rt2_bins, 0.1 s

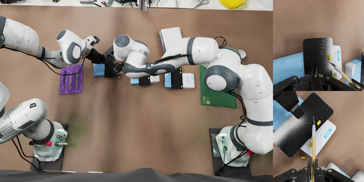R 406 130 70, 11 7 -99, 72 -70 3, 7. L 460 241 45, 1 -54 -84, 1 -84 54, 1. Camera -150 25 1118, 36 1 -93, 3 -100 0

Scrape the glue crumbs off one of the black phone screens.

0 128 128 124 128 128 128 255 128 128 128 128 128 128 254
